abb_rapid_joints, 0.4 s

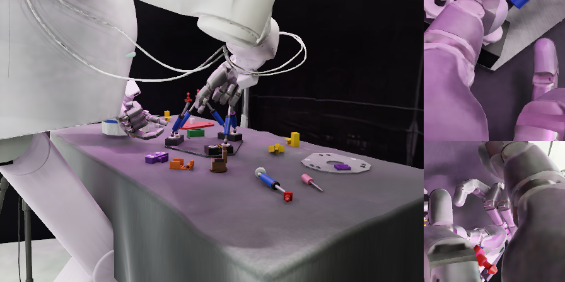R joints 71 -45 13 90 -99 47 23, 345 -80 136, -64 12 -76, -64 -63 44, 34, tips -52 -75 197, -49 -117 196, -27 -78 95, -8 -80 90, 11 -87 79. L joints 48 -65 2 109 82 -22 -25, 319 82 65, 72 -69 -6, -67 -67 -32, 29, tips -51 76 193, -49 114 193, -30 81 94, -8 84 90, 10 90 79. Camera -225 -891 267, 58 78 -22, 80 -60 0
T_ROB_R: MoveAbsJ [70.6,-45.2,12.5,90.5,-98.5,47.3,23.0], vmax, fine, tool0;
T_ROB_R: g_MoveTo 34.4;
T_ROB_R: Set_thumb [-51.9,-75.1,196.8];
T_ROB_R: Set_index [-48.6,-116.7,195.8];
T_ROB_R: Set_middle [-26.8,-78.5,95.3];
T_ROB_R: Set_ring [-7.7,-80.5,89.6];
T_ROB_R: Set_little [11.1,-87.3,79.4];
T_ROB_L: MoveAbsJ [47.9,-65.1,1.9,108.7,82.0,-22.0,-25.5], vmax, fine, tool0;
T_ROB_L: g_MoveTo 29.2;
T_ROB_L: Set_thumb [-50.5,75.7,193.4];
T_ROB_L: Set_index [-49.1,114.2,193.4];
T_ROB_L: Set_middle [-29.5,81.2,93.8];
T_ROB_L: Set_ring [-7.7,83.8,90.0];
T_ROB_L: Set_little [9.9,89.6,79.0];

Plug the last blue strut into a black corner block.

T_ROB_R: MoveAbsJ [48.2,-55.0,33.7,108.1,-119.8,51.0,16.2], vmax, fine, tool0;
T_ROB_R: g_MoveTo 37.7;
T_ROB_R: Set_thumb [-51.8,-75.3,196.8];
T_ROB_R: Set_index [-48.5,-116.5,195.8];
T_ROB_L: g_MoveTo 32.3;
T_ROB_L: Set_thumb [-50.4,75.9,193.4];
T_ROB_L: Set_index [-49.0,113.9,193.3];
